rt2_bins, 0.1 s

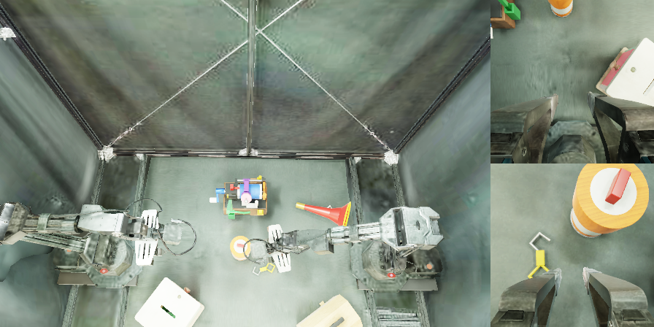R 17 -64 64, 1 42 -91, 97 22 11, 24. L 1 254 237, 0 -30 -95, -100 -1 0, 32. Camera -229 12 1245, 45 0 -89, 2 -100 1

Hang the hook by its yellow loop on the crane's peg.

0 126 127 127 124 130 128 137 128 128 128 128 128 128 96
